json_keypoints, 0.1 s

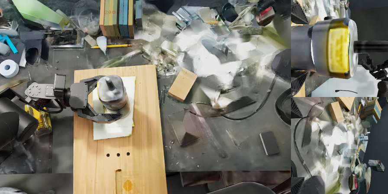R 257 -440 182, 73 31 -62, 37 -93 -2, 108. L 383 46 123, -19 -96 -21, -98 19 1, 93. Camera 168 25 824, 29 -6 -96, -20 -98 0
{"right": {"points": [170.2, -477.0, 256.1, 233.3, -380.8, 183.6, 281.3, -499.4, 180.8]}, "left": {"points": [405.5, 161.5, 147.7, 327.4, 57.0, 123.6, 438.6, 35.5, 122.4]}}

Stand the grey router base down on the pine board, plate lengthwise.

{"left": {"points": [404.8, 158.4, 144.6, 342.4, 50.3, 122.3, 422.5, 34.9, 122.4]}}
